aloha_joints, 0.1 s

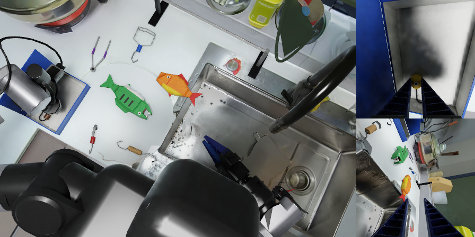R joints -13 -68 57 -132 148 7 16, 249 2 314, 32 93 -18, 30 8 95, 31. L joints 50 69 31 -128 59 76 77, 130 514 216, 5 21 -98, -3 -98 -21, 20. Camera 116 23 1203, 17 9 -98, 47 -88 0
[0.865, 1.202, 0.542, -2.241, 1.037, 1.323, 1.350, 0.19, -0.221, -1.180, 0.995, -2.299, 2.584, 0.128, 0.274, 0.30]

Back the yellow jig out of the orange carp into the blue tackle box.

[0.859, 1.205, 0.535, -2.236, 1.037, 1.321, 1.348, 0.29, -0.221, -1.180, 0.995, -2.299, 2.584, 0.128, 0.274, 0.31]
